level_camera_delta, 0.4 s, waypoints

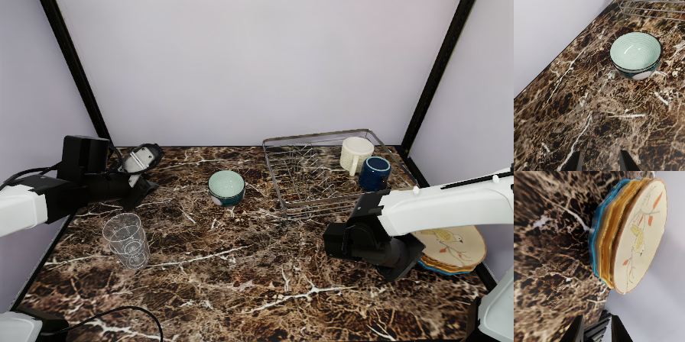R 340 565 364, 67 66 34, 56 -75 36, 23. L -259 476 510, 36 58 73, 70 35 -63, 32. Camera 667, 0 65 76, 100 0 0

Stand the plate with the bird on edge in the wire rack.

R502496514506499501499 L500500500499501500501
